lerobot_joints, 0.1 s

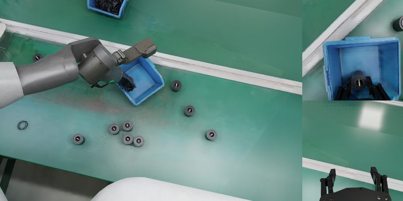R joints -7 18 22 -115 -10 54 48, 460 -339 206, 77 19 -60, 26 -96 3, 72. L joints -59 52 91 -100 -87 50 20, 396 175 41, 22 -18 -96, -64 -76 0, 30. Camera 126 45 903, 25 5 -97, 21 -98 0
{"right_j1.pos": -7.0, "right_j2.pos": 17.9, "right_j3.pos": 21.8, "right_j4.pos": -115.4, "right_j5.pos": -9.8, "right_j6.pos": 53.9, "right_j7.pos": 47.5, "right_grip.pos": 100, "left_j1.pos": -59.5, "left_j2.pos": 52.3, "left_j3.pos": 91.3, "left_j4.pos": -99.7, "left_j5.pos": -87.3, "left_j6.pos": 50.4, "left_j7.pos": 20.0, "left_grip.pos": 42}

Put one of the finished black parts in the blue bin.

{"right_j1.pos": -7.0, "right_j2.pos": 17.9, "right_j3.pos": 21.8, "right_j4.pos": -115.4, "right_j5.pos": -9.8, "right_j6.pos": 53.9, "right_j7.pos": 47.5, "right_grip.pos": 100, "left_j1.pos": -59.6, "left_j2.pos": 52.2, "left_j3.pos": 91.8, "left_j4.pos": -99.5, "left_j5.pos": -86.9, "left_j6.pos": 50.1, "left_j7.pos": 19.6, "left_grip.pos": 33}
